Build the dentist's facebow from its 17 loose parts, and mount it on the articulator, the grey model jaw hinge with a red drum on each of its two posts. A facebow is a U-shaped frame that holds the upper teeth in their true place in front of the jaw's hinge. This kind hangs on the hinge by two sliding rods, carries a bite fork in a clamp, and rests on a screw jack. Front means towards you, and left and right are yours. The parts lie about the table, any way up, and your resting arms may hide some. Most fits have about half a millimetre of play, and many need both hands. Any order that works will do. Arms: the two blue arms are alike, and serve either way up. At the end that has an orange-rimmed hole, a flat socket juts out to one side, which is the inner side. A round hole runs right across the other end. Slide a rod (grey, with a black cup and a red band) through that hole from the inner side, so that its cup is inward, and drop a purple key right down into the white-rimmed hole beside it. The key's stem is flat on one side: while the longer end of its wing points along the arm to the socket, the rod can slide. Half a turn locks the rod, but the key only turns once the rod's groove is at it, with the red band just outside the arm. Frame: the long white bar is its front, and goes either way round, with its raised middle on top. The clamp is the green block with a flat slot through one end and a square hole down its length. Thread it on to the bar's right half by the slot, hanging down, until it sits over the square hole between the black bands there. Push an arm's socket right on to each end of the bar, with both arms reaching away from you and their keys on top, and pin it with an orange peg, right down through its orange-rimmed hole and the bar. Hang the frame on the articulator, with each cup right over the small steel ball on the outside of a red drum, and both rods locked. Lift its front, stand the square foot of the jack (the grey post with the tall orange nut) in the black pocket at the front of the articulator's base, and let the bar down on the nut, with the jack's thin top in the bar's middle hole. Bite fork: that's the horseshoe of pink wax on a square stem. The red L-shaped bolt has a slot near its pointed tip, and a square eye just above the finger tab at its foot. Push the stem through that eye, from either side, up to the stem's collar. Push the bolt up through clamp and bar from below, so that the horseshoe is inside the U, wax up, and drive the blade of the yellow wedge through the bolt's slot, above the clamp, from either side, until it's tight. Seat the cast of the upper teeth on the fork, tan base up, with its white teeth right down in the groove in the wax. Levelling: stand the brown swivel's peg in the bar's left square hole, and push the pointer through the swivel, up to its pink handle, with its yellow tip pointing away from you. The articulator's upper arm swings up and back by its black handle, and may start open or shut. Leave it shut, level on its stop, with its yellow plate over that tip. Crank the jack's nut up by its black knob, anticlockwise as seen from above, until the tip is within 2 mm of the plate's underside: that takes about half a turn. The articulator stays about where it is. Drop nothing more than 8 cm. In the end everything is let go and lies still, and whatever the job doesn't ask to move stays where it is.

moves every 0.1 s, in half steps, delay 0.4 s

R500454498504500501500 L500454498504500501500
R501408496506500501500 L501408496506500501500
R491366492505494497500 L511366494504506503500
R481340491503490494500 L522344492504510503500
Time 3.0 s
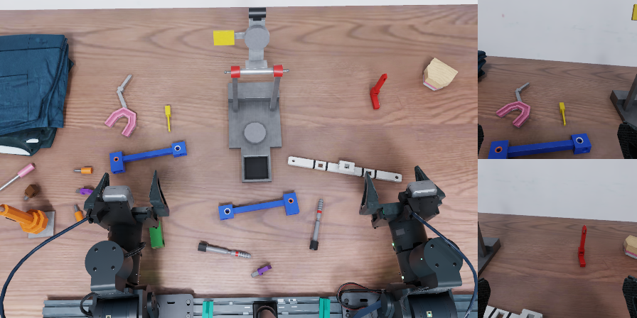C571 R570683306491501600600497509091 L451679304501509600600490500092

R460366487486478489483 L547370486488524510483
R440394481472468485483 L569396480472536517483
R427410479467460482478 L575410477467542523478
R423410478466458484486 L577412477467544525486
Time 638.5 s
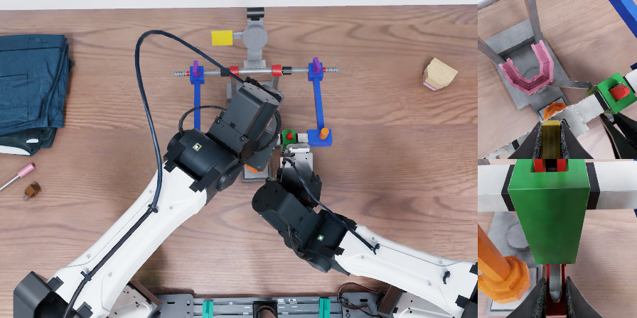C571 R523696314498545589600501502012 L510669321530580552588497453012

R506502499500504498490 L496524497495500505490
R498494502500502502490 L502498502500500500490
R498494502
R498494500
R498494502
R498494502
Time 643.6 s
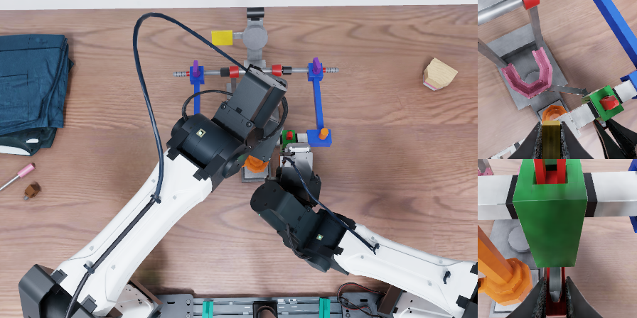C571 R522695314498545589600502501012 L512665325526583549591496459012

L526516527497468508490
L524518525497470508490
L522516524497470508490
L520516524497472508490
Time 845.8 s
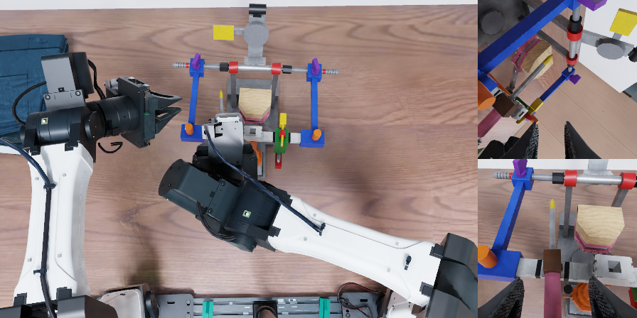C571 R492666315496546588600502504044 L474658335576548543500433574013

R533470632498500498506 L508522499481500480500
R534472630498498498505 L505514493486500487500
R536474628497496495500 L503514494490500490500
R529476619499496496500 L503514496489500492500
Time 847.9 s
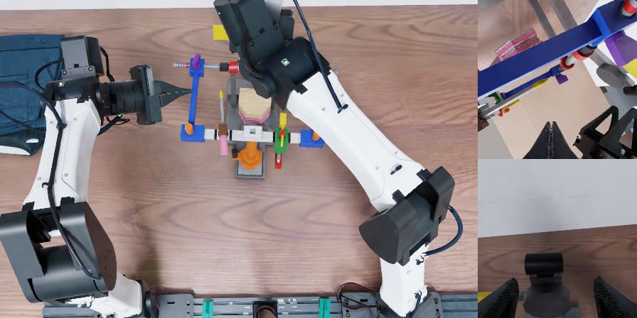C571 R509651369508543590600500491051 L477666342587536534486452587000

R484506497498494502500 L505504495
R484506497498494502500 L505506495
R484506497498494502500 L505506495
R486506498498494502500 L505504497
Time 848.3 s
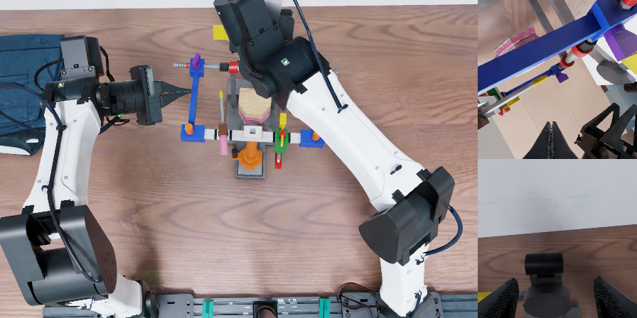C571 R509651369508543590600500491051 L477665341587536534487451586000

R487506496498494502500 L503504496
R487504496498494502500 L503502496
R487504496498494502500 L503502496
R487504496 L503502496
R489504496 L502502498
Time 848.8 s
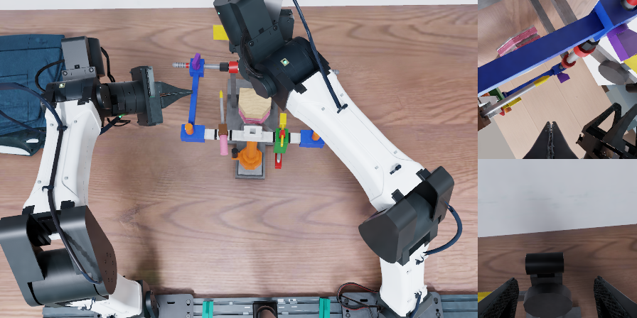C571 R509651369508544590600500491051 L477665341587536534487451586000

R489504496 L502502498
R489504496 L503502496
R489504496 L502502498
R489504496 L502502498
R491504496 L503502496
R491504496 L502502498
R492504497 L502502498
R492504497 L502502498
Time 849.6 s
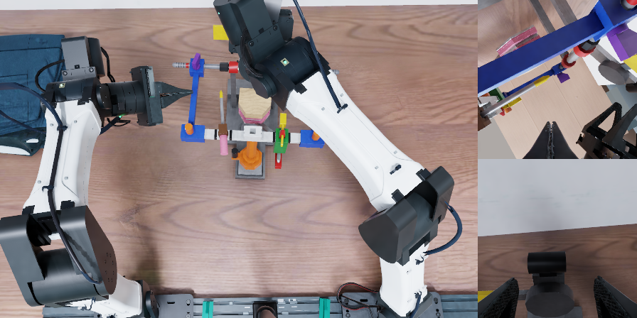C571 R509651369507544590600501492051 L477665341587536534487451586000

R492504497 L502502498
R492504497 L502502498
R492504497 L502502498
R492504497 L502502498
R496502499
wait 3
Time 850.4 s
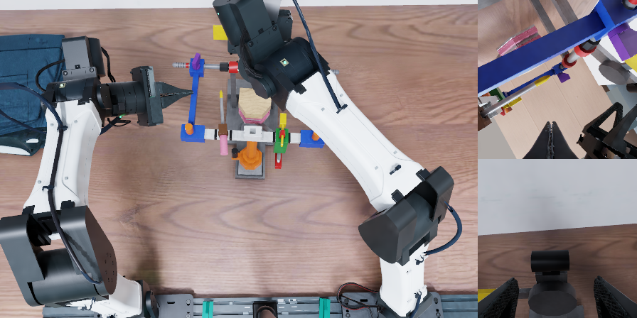C571 R508651368506544589600501493051 L477665341587537534487451586000

R509506518502502500500
R516510535
R515518541
R514524545
R515514539
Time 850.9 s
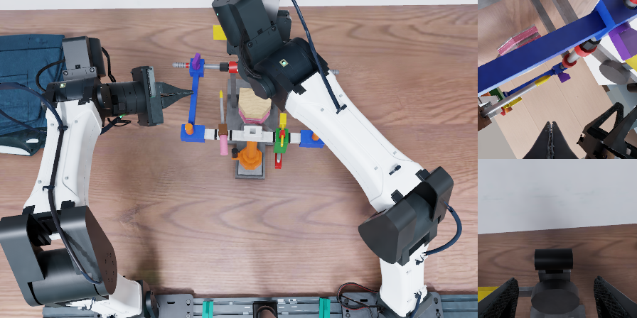C571 R507651369505544590600501494051 L477665341587537534487451586000

R514504533
R513496527
R514494525503504505500
R515496521
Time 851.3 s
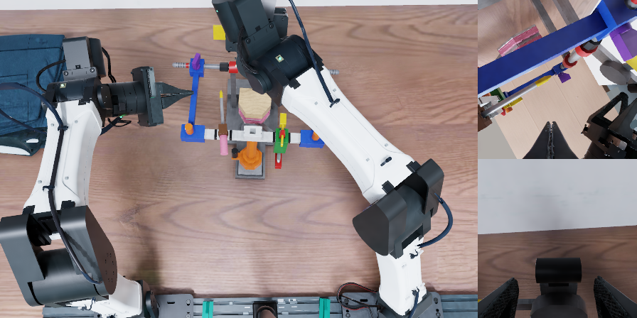C571 R507656373505545589600500494051 L477665341587537533487451586000

R515496519
R516494515
R516492515
R507494507502502502500
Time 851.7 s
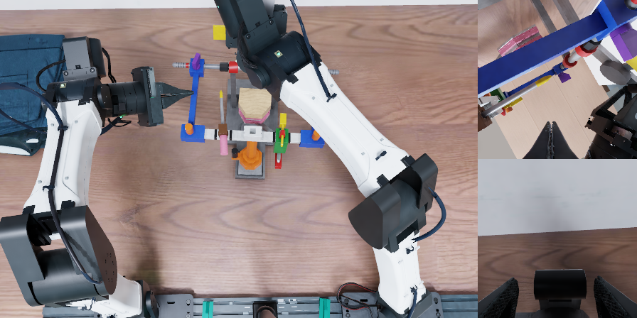C571 R507657375504545589600501495051 L477665341587537533487451586000

R498496502500500500500
hold
R502498502
R506500503
R506500503
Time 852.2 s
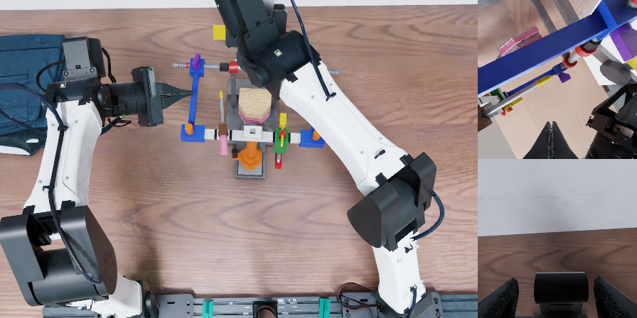C571 R507657376504545589600501495051 L477665341587537533487451586000

R506500503
R506500503
R506500503
R506500503
R506500503
R506500503
R506498503
R506498503
R505498505
R514496511502504502500
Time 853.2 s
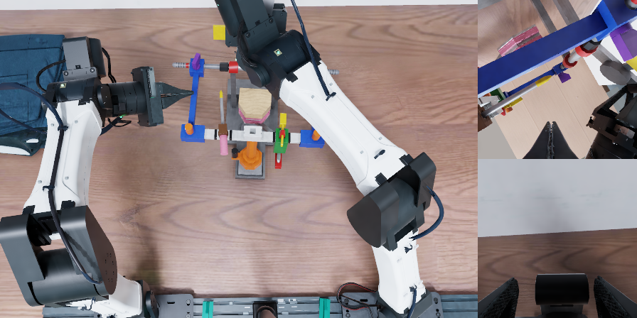C571 R507657376504545589600501495051 L477665341587537533487451586000

R523496516502506502500
R520496514
R516496511
R506498503502502502500
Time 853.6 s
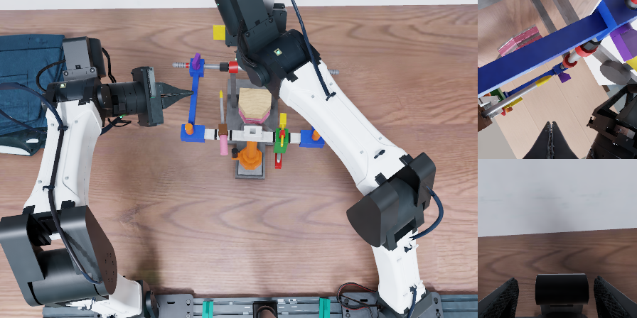C571 R507656376504545589600501495051 L477665341587537533487451586000

R494502497500498500500
R496502497
hold
hold
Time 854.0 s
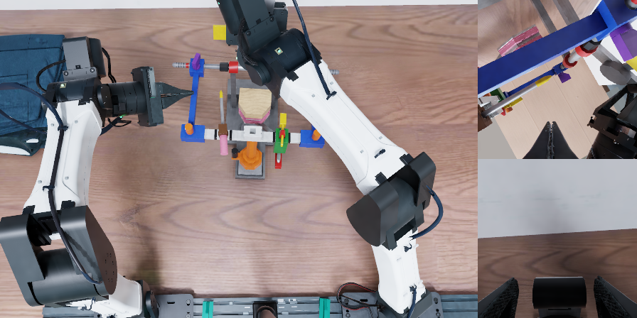C571 R507656376504545589600501495051 L477665341587537533487451586000

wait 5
R502504498
R500504498
hold
hold
hold
R502498498500502500495
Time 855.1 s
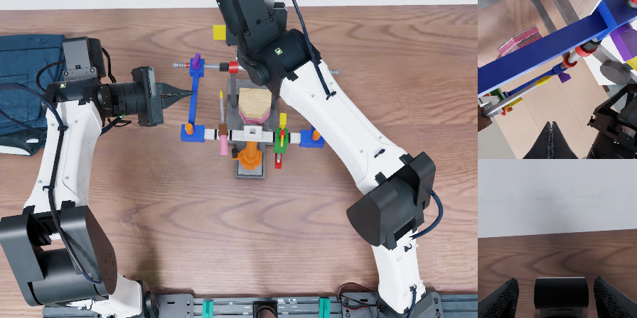C571 R507657376504545589600501495051 L477665341587537533487451586000

R502498498500502500495
R502498498500502500494
R504498499500502500494
R504498499500502500494
R502498498500502500494
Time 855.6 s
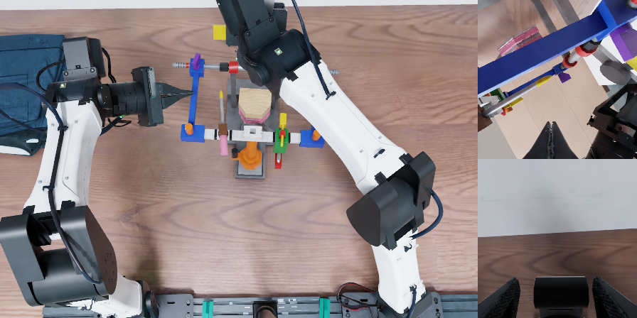C571 R507657376504545589600501495047 L477665341587537533487451586000

R504498499500502500494
R504498499500502500494
R502498498500500502494
R500498500500500502494
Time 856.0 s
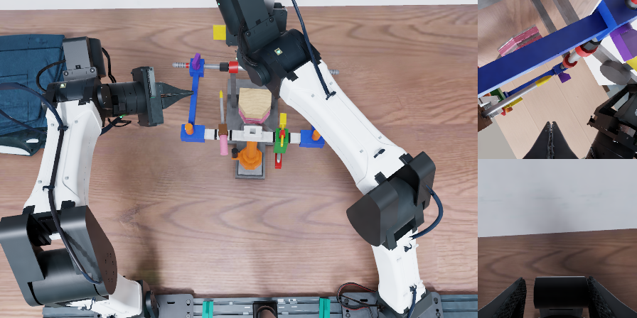C571 R507657376504545589600501495038 L477665341587537533487451586000

R498498498500500502494
R496498497500498502495
R496498499500498502495
R498498498500500502507
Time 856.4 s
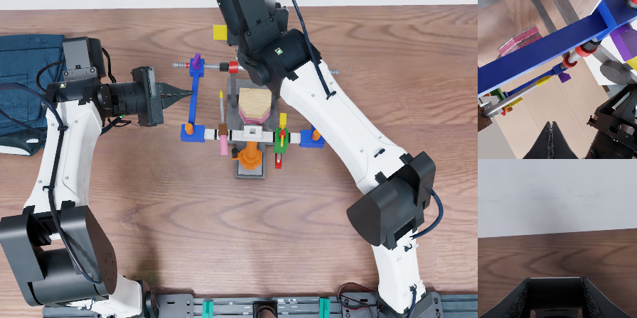C571 R508657377505545589600500494032 L477665341587537533487451586000

hold
hold
hold
hold
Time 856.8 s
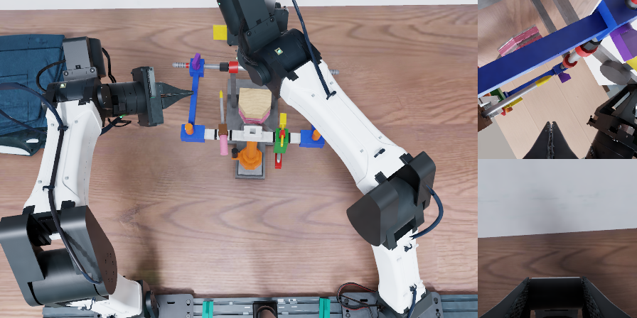C571 R508657377505545589600500494032 L477665341587537533487451586000

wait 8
R508472467499502504500
R516446434499506506500
R515444407497504506500
R513444395497506504500
R512464399497508504500
R513478403497508504500
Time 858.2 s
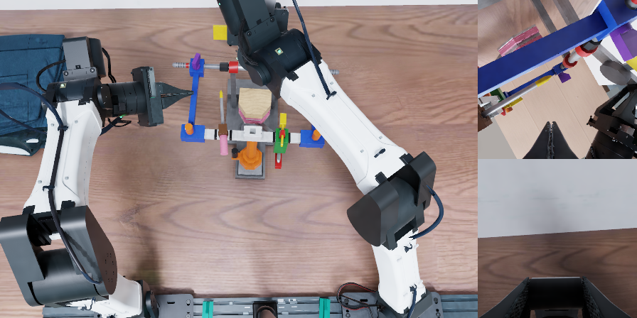C571 R507656374504546589600502494032 L477665341587537533487451586000

R513492403498508502500
R513502405498508502500
R512516411497508504500
R511524417499508504500
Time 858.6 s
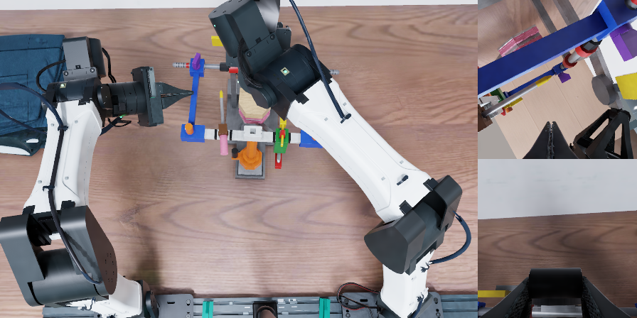C571 R507652358504551586600501495032 L477665341587537533487451586000

R511536427499508504500
R511542437499508504500
R513538451499508504500
R513534464500508502500
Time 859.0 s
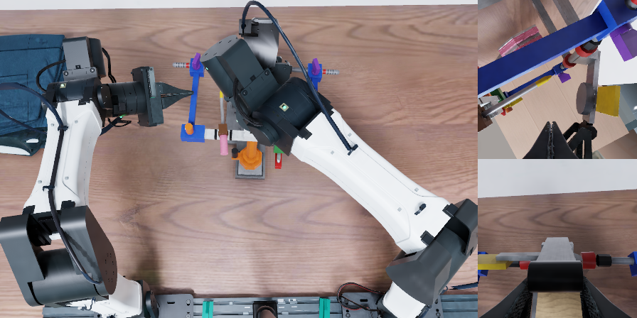C571 R506657343503555584600501495032 L477665341587537533487451586000

R513532472500508502500
R513534474498506502500
R512540476498506502500
R514542480498506502500
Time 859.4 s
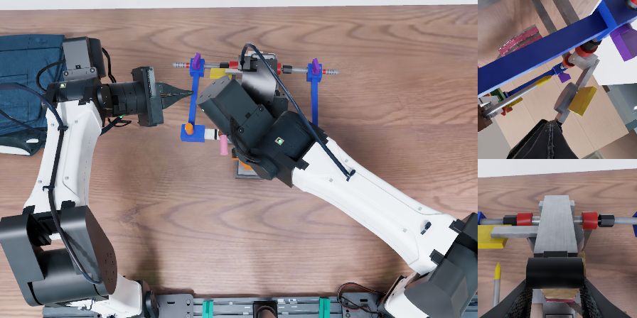C571 R506665334503556583600501495032 L477665341587537533487451586000

R513532486498506502500
R514522490496506499500
R505520497494504499500
R496526501492500497500
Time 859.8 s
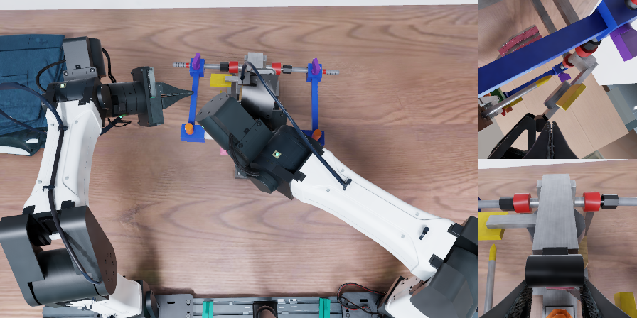C571 R505670331503557582600502495032 L477665341587537533487451586000

R495524503492500497500
R496522501494500497500
R495522503494500497500
R496522501494500497500
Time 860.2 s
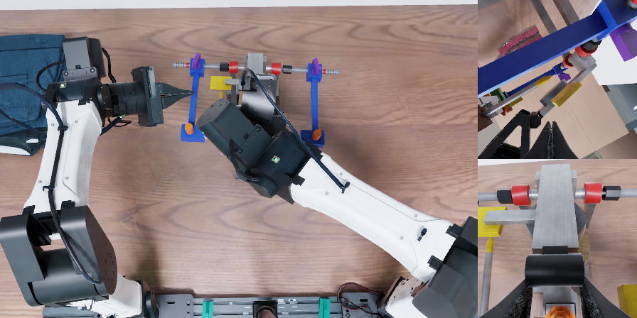C571 R505671331503557582600503495032 L477665341587537533487451586000

R496524501492500497500
R496524501492500497500
R496522501494500497500
R495522503494500497500
R498522502494500497500
R496522501494500497500
R498524502494500497500
R498522502494500497500
R496524501494500497500
R498524502494500497516
R498522502494500497516
R499520504495502495509
R501516504497502493500
R501512506499502494500
R501506508
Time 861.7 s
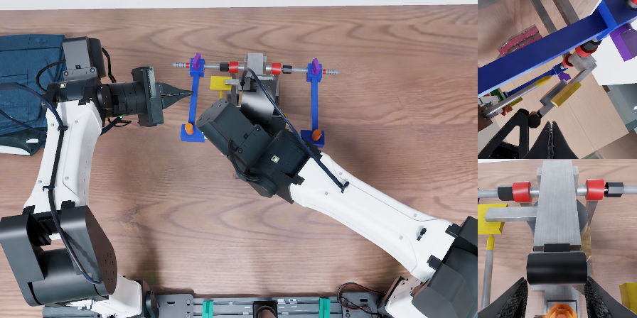C571 R505672330502559581600504495047 L477665341587537533487451586000

R501504508
R501504508
R501504508
R503504509
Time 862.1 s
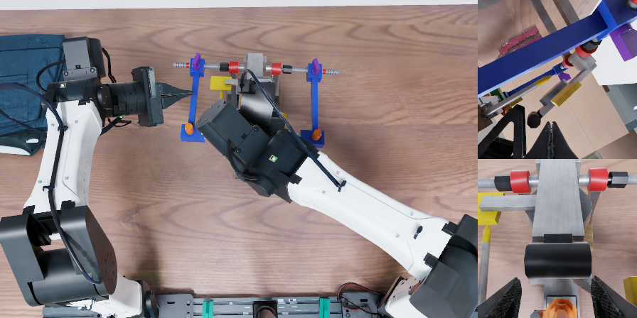C571 R505673329502561580600503495047 L477665341587537533487451586000

R501504508
R503500509
R503498509
R503496509
R503496509
R503496509
R503496509
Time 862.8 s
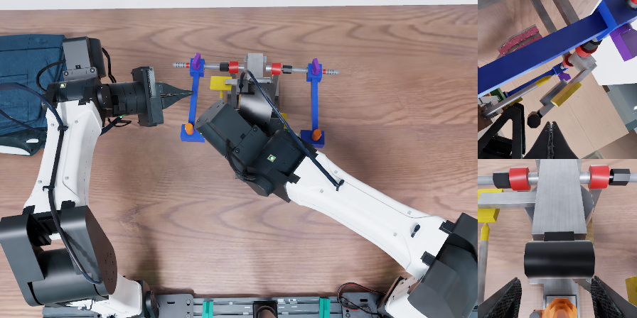C571 R505674329503561579600502495047 L477665341587537533487451586000

R503496509
R503496509
R503494507
R501494504
R501494504
R503494505
R503496505
R504496503
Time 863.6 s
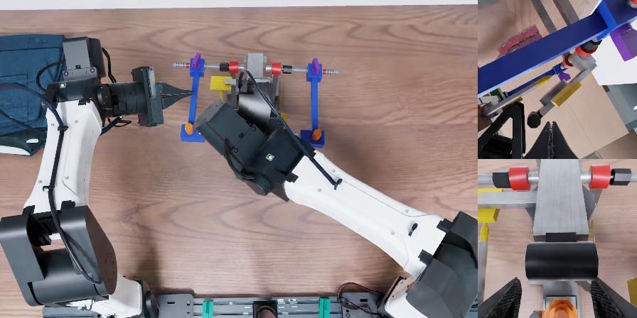C571 R505674330503561579600502495047 L477665341587537533487451586000

R516466513512504502500
R529438521520510504500
R526432523522508504500
R526426523522506504500
R521428520520504504500
R518434515518504503500
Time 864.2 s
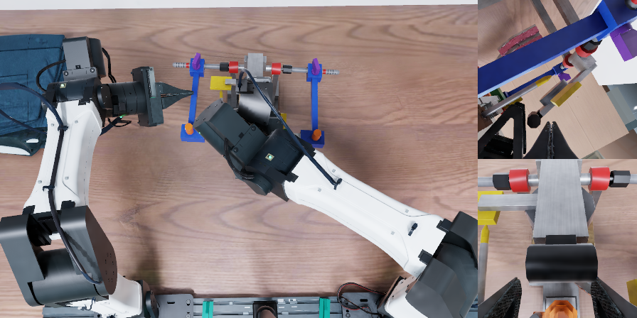C571 R505674331504560580600501494047 L477665341587537533487451586000

R516446511513502504500
R515456509511502504500
R513460506509502504500
R513462504509502506500
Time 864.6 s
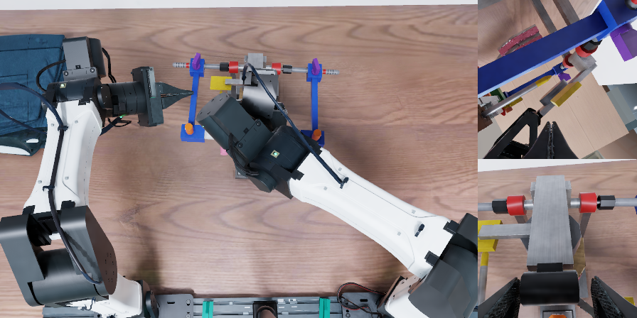C571 R506669333506555584600501492047 L477665341587537533487451586000

R500482500504498503500
R487502494498494498500
R487502496
R492500499
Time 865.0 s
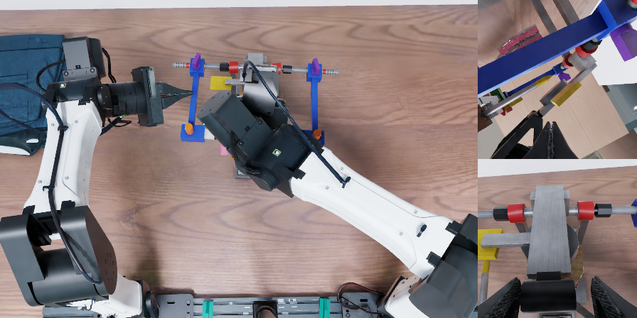C571 R507668334506554584600501492047 L477665341587537533487451586000

R492500499
R494500497
R494500497
R494500497
R494498499
R494500497
R494498497
R494498499
R494498499
R494498499
R494498499
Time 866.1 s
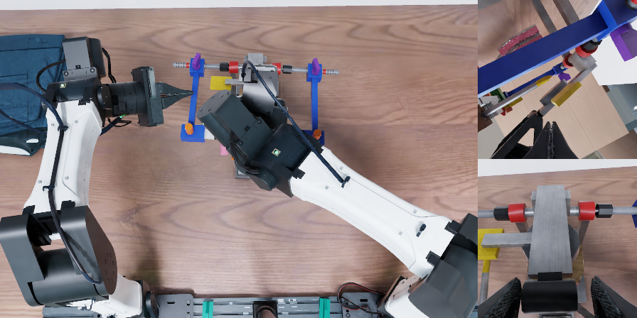C571 R507668334506554584600500493047 L477665341587537533487451586000

R494498499500498500493
R494498499500498502493
R494498499500498502486
R494498499500498500486
R496498497500498500486
R500498498502500498486
R500498498502500498493
R502498498502500498493
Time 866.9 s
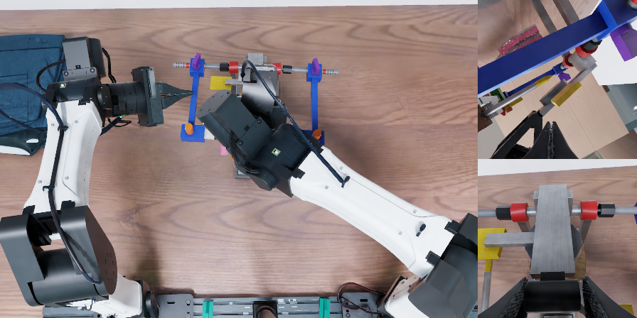C571 R506668334504555584600502494032 L477665341587537533487451586000

R502498498502500498493
hold
hold
hold
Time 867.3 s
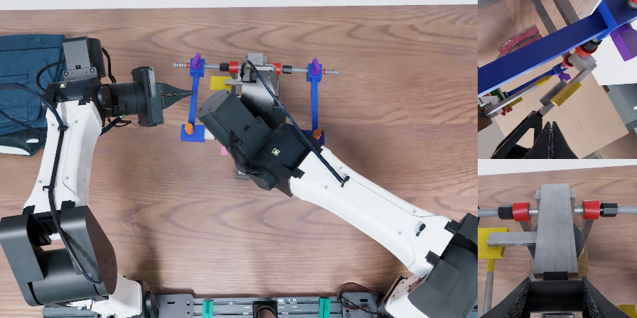C571 R506668334504555584600502494032 L477665341587537533487451586000

R497518493494500499490
R494534489486498499490
R498554487478500498490
R504572489470500497490
R501580484464500498490
R500590480460498497490
R498596475458498498490
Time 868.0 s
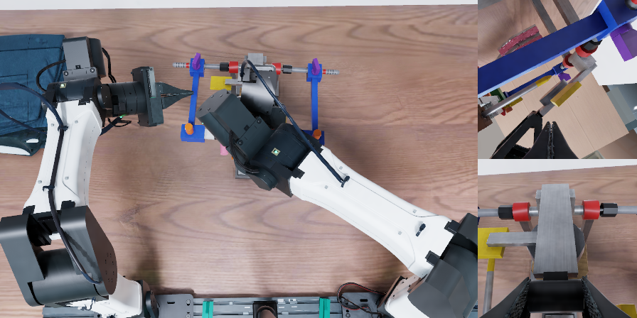C571 R506668334504555584600502494032 L477665341587537533487451586000

R499602471456498498490
R499610469456498498490
R498616467454498498490
R498618467456498498490
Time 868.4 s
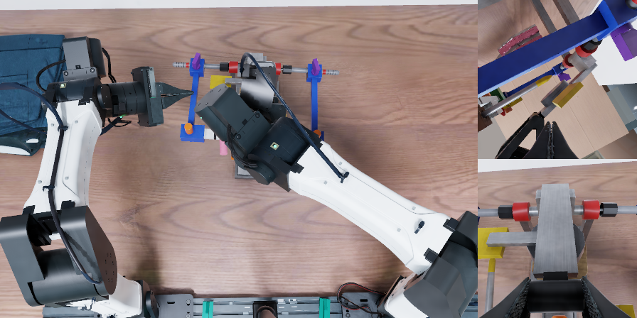C571 R506667334505558581600501494032 L477665341587537533487451586000

R498620467456498498490
R498618467458498496490
R498618467458498496490
R493618462456494496490
